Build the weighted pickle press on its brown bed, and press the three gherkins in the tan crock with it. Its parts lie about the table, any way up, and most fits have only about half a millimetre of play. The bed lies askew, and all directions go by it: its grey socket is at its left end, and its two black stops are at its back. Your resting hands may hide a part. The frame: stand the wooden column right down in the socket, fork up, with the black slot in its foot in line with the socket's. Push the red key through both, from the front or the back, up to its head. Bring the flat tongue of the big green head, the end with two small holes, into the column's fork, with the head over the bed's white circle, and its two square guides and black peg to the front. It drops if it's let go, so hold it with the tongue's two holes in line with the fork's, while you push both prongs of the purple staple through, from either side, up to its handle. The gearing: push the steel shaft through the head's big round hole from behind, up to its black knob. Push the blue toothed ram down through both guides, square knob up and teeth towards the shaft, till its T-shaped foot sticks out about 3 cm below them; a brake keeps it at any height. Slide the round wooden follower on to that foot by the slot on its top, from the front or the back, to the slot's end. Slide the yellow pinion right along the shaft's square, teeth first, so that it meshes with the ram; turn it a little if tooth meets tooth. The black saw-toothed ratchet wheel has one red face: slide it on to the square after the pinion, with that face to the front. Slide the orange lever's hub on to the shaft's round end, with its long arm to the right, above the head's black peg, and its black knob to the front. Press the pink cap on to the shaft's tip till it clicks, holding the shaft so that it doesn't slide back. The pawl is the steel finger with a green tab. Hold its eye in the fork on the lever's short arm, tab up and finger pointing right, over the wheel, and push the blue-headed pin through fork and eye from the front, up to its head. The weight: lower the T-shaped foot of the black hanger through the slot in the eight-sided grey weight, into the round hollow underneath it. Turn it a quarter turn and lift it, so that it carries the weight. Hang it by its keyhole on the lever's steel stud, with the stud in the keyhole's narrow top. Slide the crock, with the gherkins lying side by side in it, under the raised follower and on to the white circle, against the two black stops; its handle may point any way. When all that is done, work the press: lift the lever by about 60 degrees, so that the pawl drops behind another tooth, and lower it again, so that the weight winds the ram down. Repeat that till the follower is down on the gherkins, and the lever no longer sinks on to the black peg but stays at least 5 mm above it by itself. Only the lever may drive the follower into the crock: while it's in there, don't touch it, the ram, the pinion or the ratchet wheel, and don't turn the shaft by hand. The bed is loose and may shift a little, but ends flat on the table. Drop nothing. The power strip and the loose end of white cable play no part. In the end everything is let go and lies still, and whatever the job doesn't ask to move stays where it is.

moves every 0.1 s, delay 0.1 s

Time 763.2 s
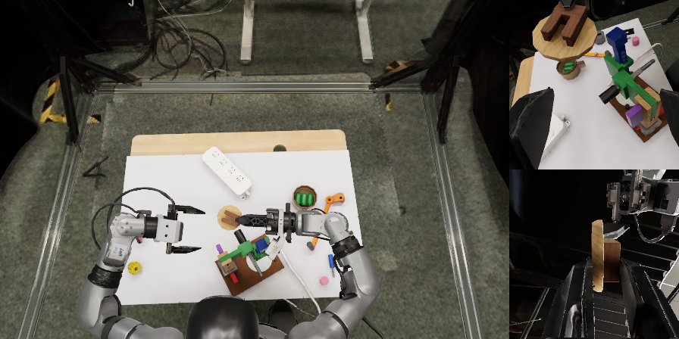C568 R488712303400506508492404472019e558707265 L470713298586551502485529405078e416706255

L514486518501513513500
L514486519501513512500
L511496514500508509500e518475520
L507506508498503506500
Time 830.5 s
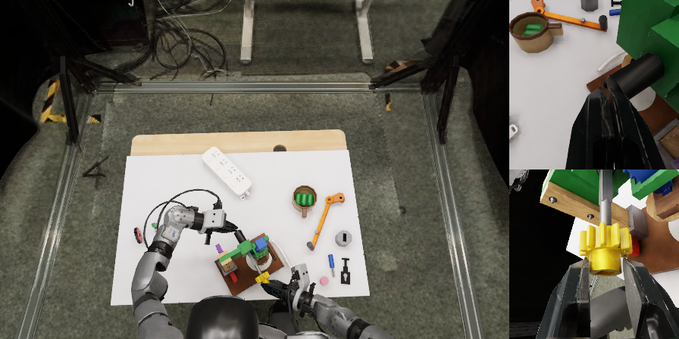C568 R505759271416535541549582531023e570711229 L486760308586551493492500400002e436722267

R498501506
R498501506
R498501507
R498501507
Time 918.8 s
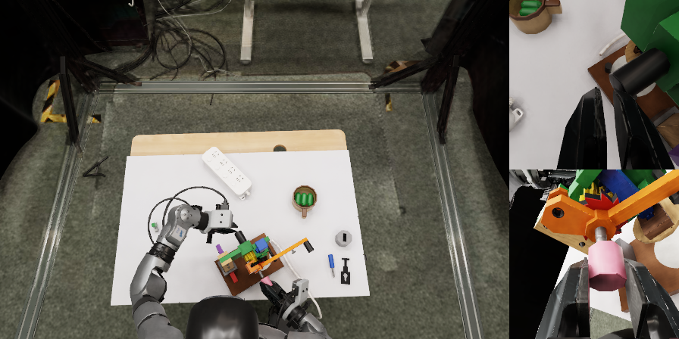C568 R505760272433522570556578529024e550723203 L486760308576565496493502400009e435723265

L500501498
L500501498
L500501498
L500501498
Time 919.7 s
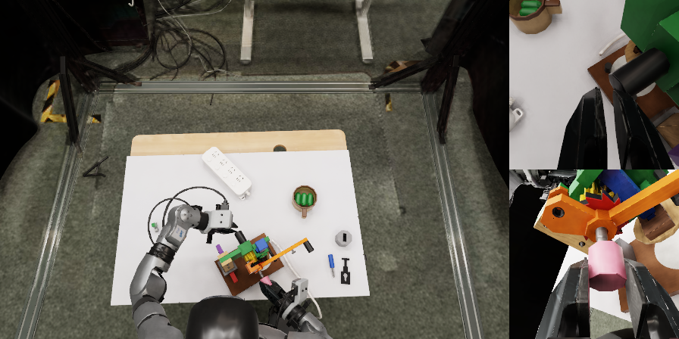C568 R505760272432523570556577530024e550724203 L486760308576565496493502400008e435723265

R498499502499500500490 L500501498
R498499502
R498499502 L500501498
R498500504 L500501498
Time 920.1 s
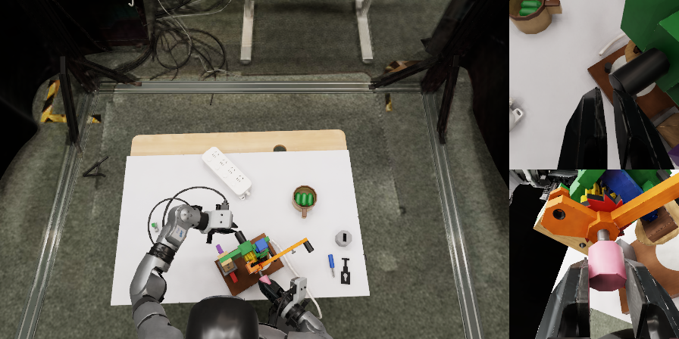C568 R504760273432523570557577530024e550724204 L486760308576565496493502400008e435723265

R497500506 L500501498
R497500505 L500501498
R497500505 L500501498
R497500506 L500501498
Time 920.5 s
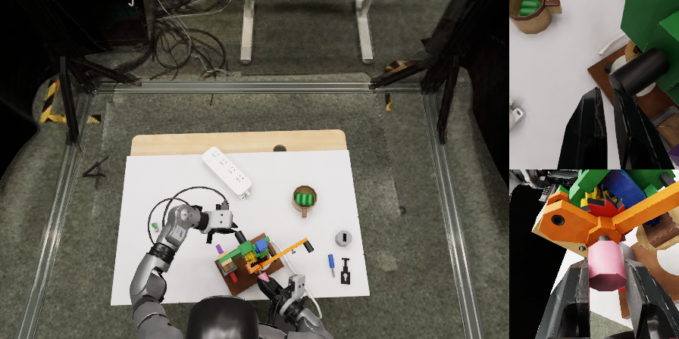C568 R503760274432524569557577530024e550725205 L486760307576565496493502400008e435723265

R497500505 L500501498
R497500506 L500501498
R496500506 L500501498
R497500505 L501501498
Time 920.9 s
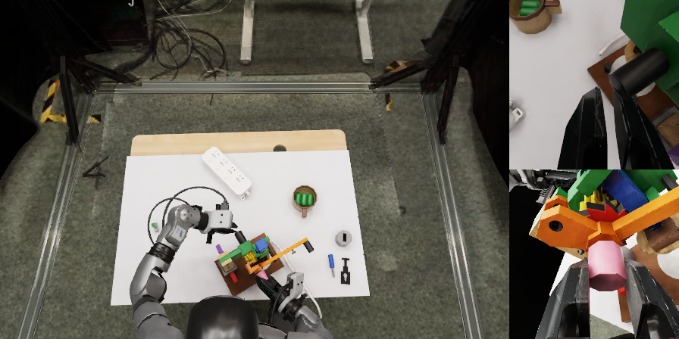C568 R502760276432524569557576530024e550726206 L486760307576565496493502400008e435723265

R498500503 L501501498
R499500503 L501501498
R500500502 L501501498
R500500502 L501501498
R500500502 L501501498
R500500502 L501501498
R500500502 L501501498
R500500502 L501501498
R499500502499500501520 L493502506500498499500
R499500502499500501520 L486503514500495499500
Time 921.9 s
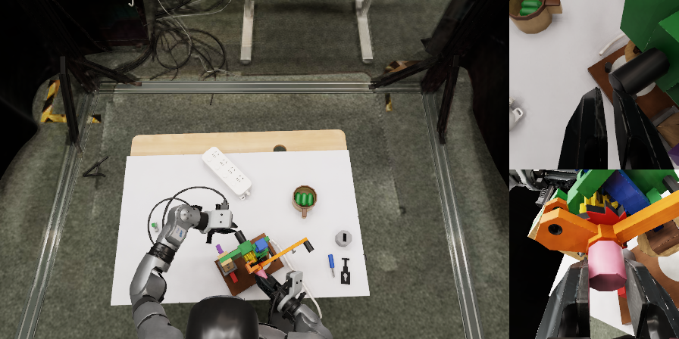C568 R502760277432524569558576530025e550726206 L486760307576565495493501400008e434723265

R507497493499500501517 L479505515502487498500
R515495484 L475504516504479497500
R527489485505498497500 L474502512506476496500
R533484493511495494500 L477499511507476496500
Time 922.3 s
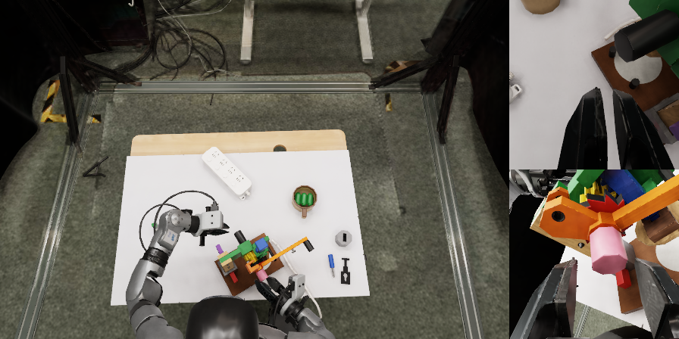C568 R505760272431525568558576531042e553723205 L478764308577564507509500400008e431725260

R535484502515492491500 L476499511507476496500
R534487507515491490500 L476499511507476496500
R534491509515490488500 L474499511507475497500
R534491510516490488500 L473499510507475497500
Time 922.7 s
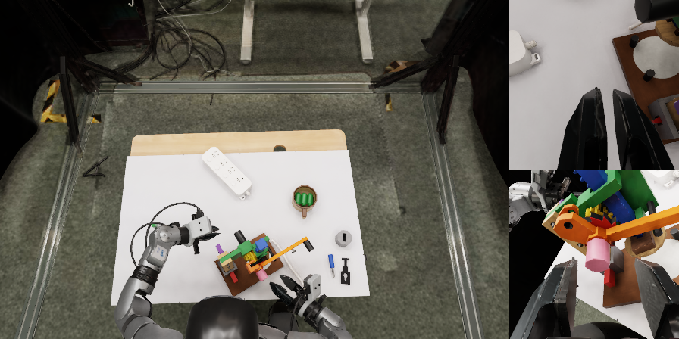C568 R515755273425521563559563550042e558718206 L471767308574560529534504406008e426728250

R535490510516490487500 L472499510507475497509
R535490511516491487500 L472500511507476497509
R536490511516490487500 L470500510507475498513
R536490511517491487500 L469501509507475498509
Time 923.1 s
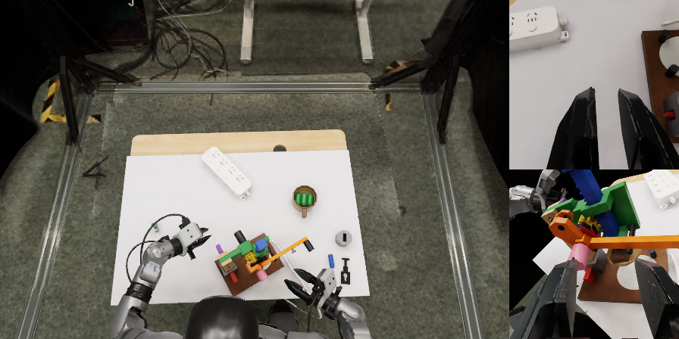C568 R525751276419519555558545568042e562716211 L463770308565556551558506419020e424731240

R537491510516491486500 L471501508507476498512e504509476
R537491510516491486500 L471501508507476498508e507510478
R538490511516491486500e505504518 L469502508506476499508
R539490511516491487500 L466503507506476501505
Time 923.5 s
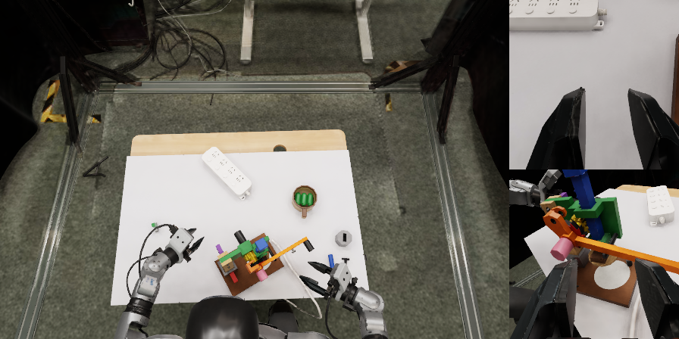C568 R535749279414520547551523583042e565717217 L455772308552551569578506438032e426734232

R539489510516492487500 L468504505506476500500
R539490509516492486500 L468504503506476500500
R529492507511496490500 L468505503505477499500
R519495504506500494500 L467506502504477500500
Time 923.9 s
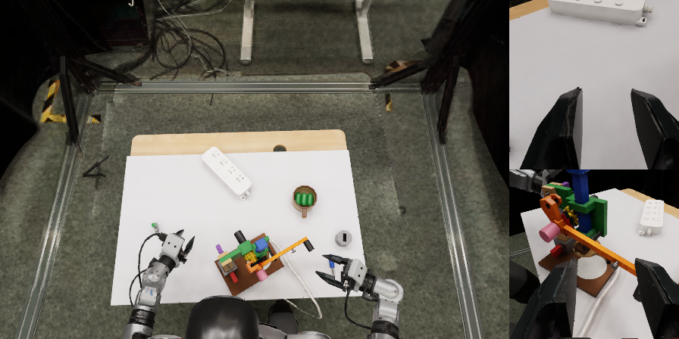C568 R544746282412524540542502591042e566719223 L447774308533546583592506460035e429736226

R510497502502502498500 L467508501504476500500
R508496503502502498500e506491503 L467508499504476500500
R508496503e506490504 L467508499504476499500
R507495504502502500500 L466509498503477500500
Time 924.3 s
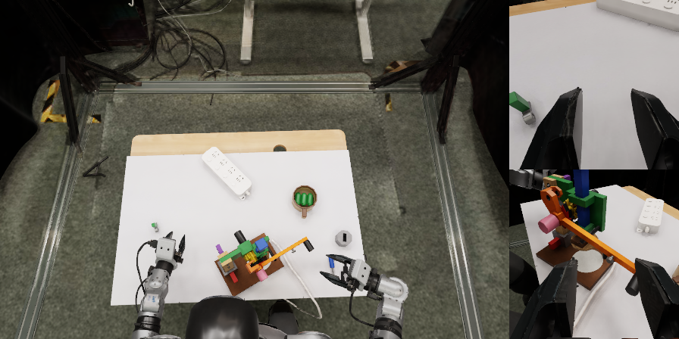C568 R545746281412526539540501592042e566718225 L438776308511541591599504486035e434739223

R507496505502503501500 L467510497503477500500
R508495505502503500500 L467510496502477500500e518508499
R507495505502503500500 L469510496502477500500
R507494505502503500500 L471508497502480501500
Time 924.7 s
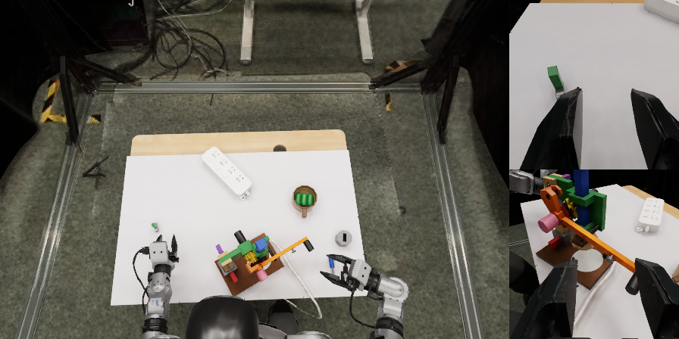C568 R545747281412525539541502591042e567717225 L429779308489538592599499513035e439741223

R507494505502503500500e504493503 L476506497501485502500
R507494505502503500500e505492503 L483506501501490502500
R507495504502503500500 L488506504500493502500
R507496505502504500500 L490506504500495502500
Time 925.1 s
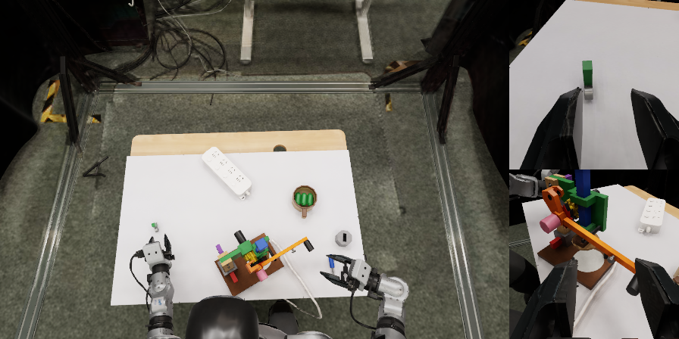C568 R545746281411525538540502592042e568716226 L423781309476535590596498526035e442743226

R508495505502503499500 L491506503499496502500
R508495505502503499500 L493506503499496502500
R508495505502503499500 L493505503499497502500
R508495505502503500500 L493505503499497502500
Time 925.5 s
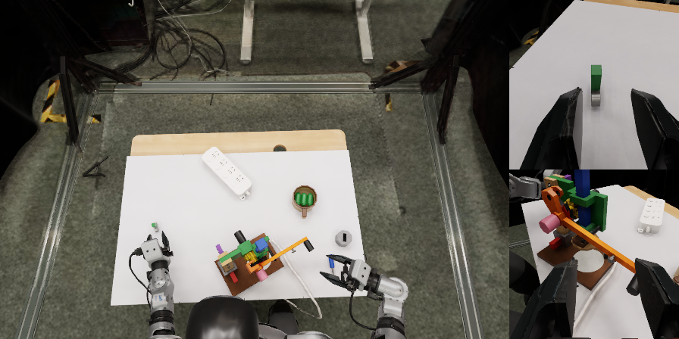C568 R545747281411525539541502591042e568715226 L421782311473535589595497530035e443743229

R508495505502503500500 L494504502499498502500
R508495505502503500500e504493503 L496503500499498503500
R507494505503503500500e504493503 L498502499499499503500
R507495505503503499500
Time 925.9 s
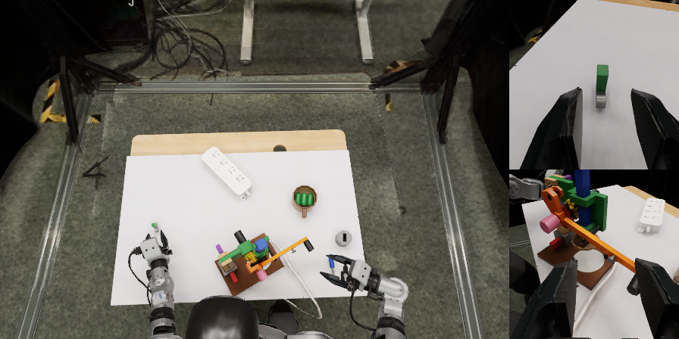C568 R545747281411525538540502592042e568715226 L420783311471535589595497532035e443743231

R507495506503504500500
R508495506502503499500
R508494506502503499500
R508495505502503499500
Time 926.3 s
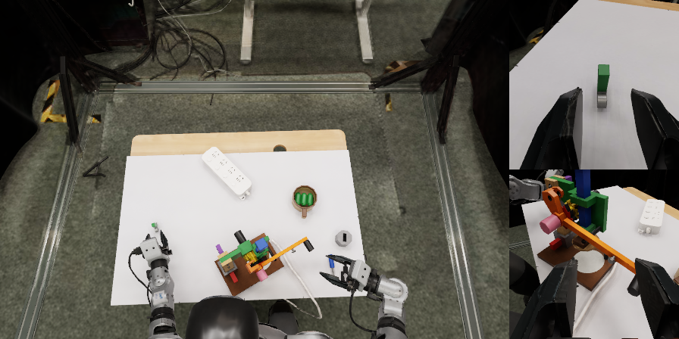C568 R545747281411525539541502591042e568714226 L419783311470535589595499533035e443743231

R508494506502503499500
R508495505502503499500
R508495505502503499500
R508495505502503499500
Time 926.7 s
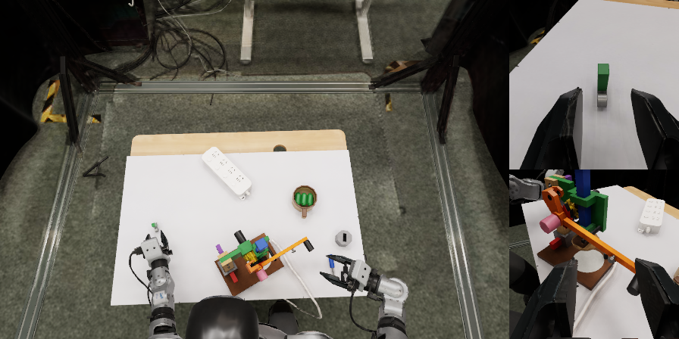C568 R545747281411525539541502591042e569714226 L420783311470535589595500532035e443743231

R508495505502503499500
R508495505502503499500
R507495505502503500500
R505496504
R503498502
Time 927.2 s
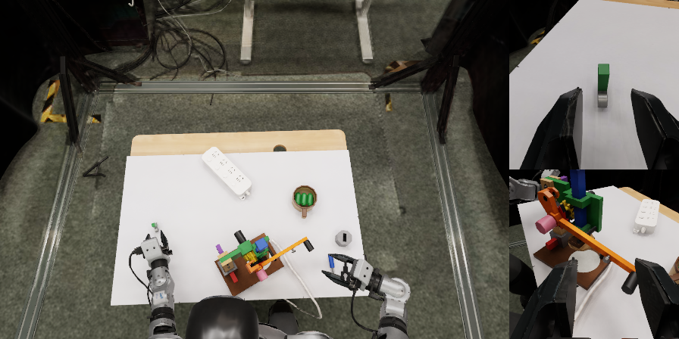C568 R546746282412525541543501590042e569714227 L420783311470535589595500532035e443743231

R501499502
R501498502
R501498502
R500498501
R501498502
R500498501
R500498501
R501498502
R500498501
R501498501
R501499502
R501499501
R501499502 L498500502
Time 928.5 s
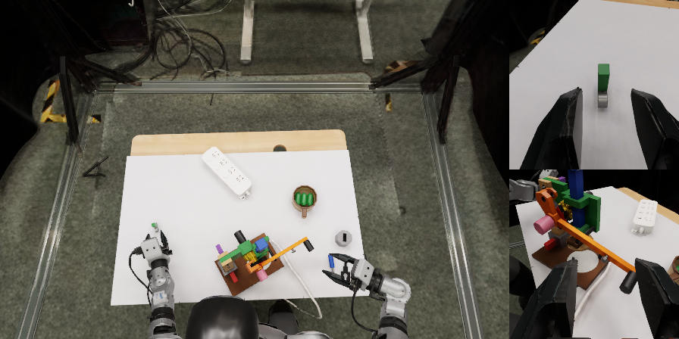C568 R547746282413525542543500590042e569714227 L420783311470535589595500532035e443743231

L497501505
L497502506500501500500
L496503506
L496503506
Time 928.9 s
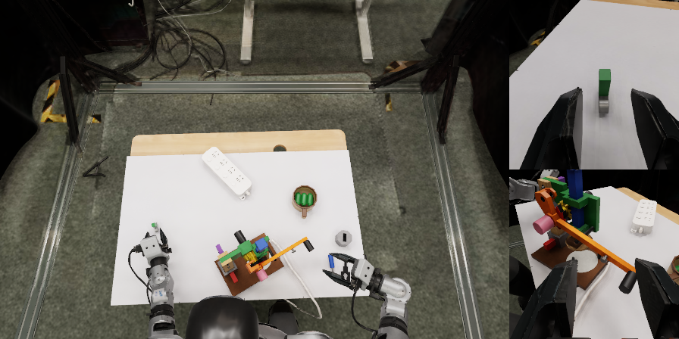C568 R547746282413525542543500590042e569714227 L419783313470535589595501532035e442743233

L497503506
L497504506
L497503503
L497503504
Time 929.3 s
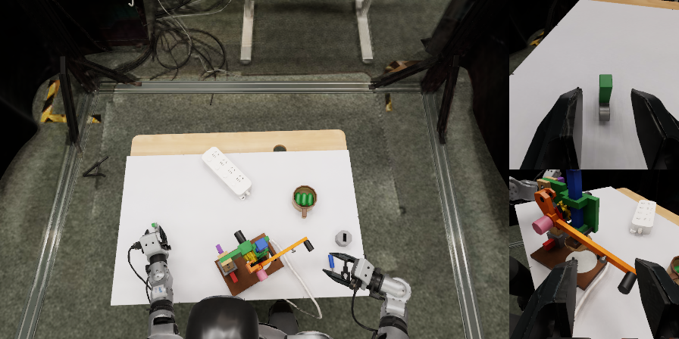C568 R547745282413524542543500590042e569714227 L418784315470535589595500532035e442742237

L497502505
L497503507
L497503506
L498503503
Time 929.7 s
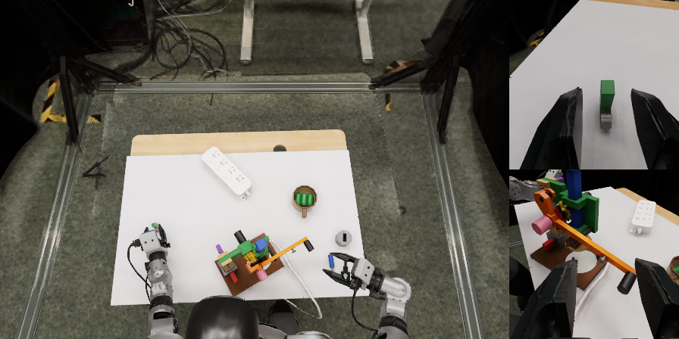C568 R547745283413524542543500590042e569714227 L417785317470535589595500532035e442742240

L498502501
hold
L500499501500500500465
L500499501500500500465
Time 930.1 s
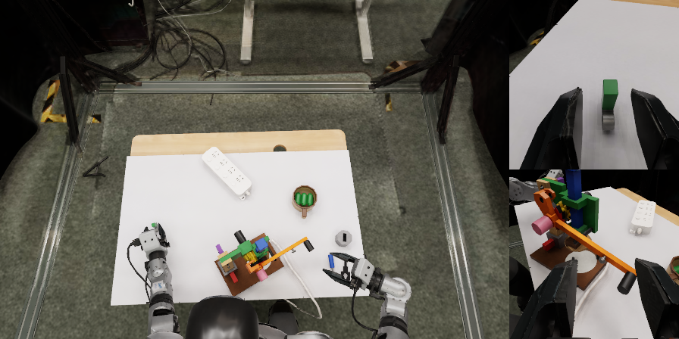C568 R547745283413524542544500590042e569714227 L417786317470536588595501532022e442741241

L500498501501500500479
L500500500500500499492
L500499500500500500492
L500500500500500500492
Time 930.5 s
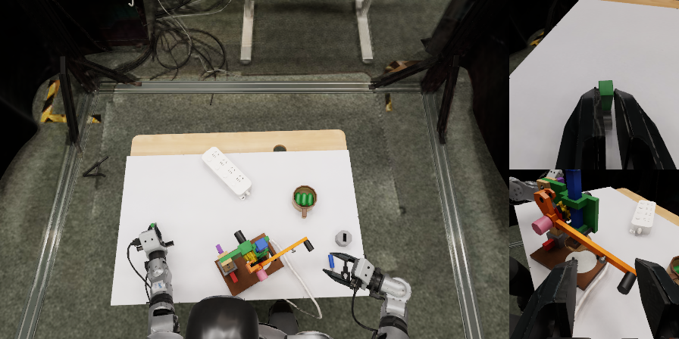C568 R547745283413524542544500590042e569714227 L417786318470535589595501532010e442741241

hold
hold
hold
hold
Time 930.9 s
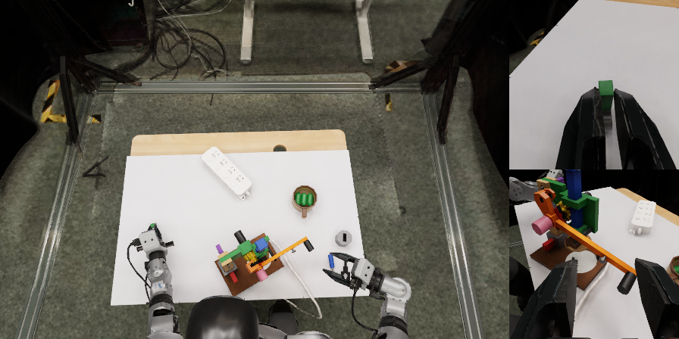C568 R547745283413524542543500590042e569714227 L417786317470535589595501532010e442742240

L500490501
L500481501
L502474489502503500492
L504472477504505500492
L508475468506507500492
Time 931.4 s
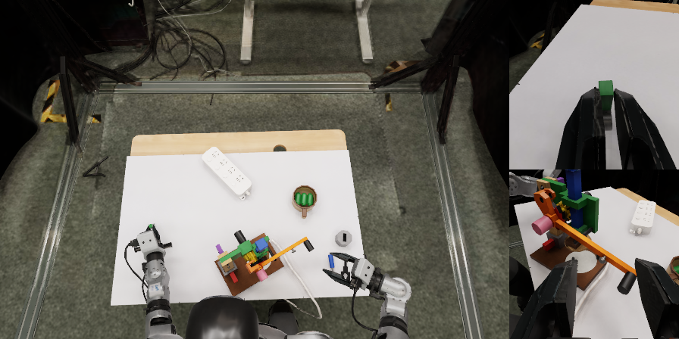C568 R547745283413524542543500590042e569714227 L416780312472535589596503529010e441742232

L513476469508508500492
L515479468509509500492
L511483480508506500492
L512483479507507500492
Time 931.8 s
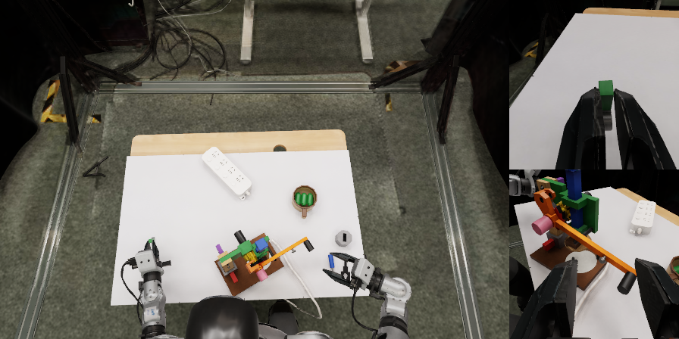C568 R547745283413524542543500590042e569714227 L420775301480529594598503520010e440740217

L513483474507509500492
L516481465508511501492
L510486477506507501492e506493478
L510476476508510502492e503489477
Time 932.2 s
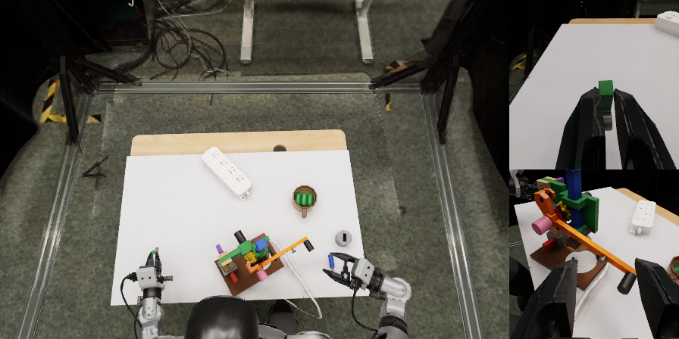C568 R547745283413524542543500590042e569714227 L425770292490522597599503510010e440736208

L510472468507514503492
L511463466508520505492
L511457474508521503492
L511455484507521502492
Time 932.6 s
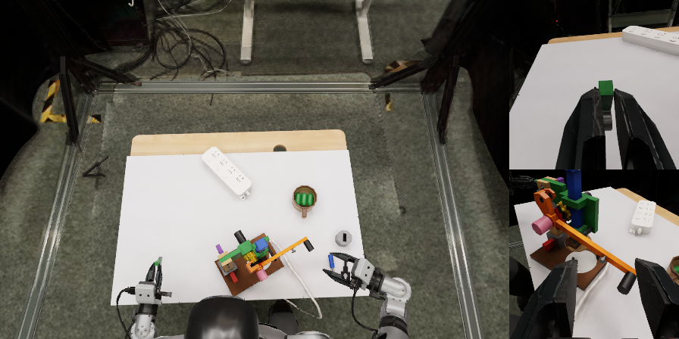C568 R547745283413524542544500590042e569714227 L430760283511515598599508488010e438730201

L513457488505520501492
L520460493504520500492
L526463495503520499492
L532470497501519499492
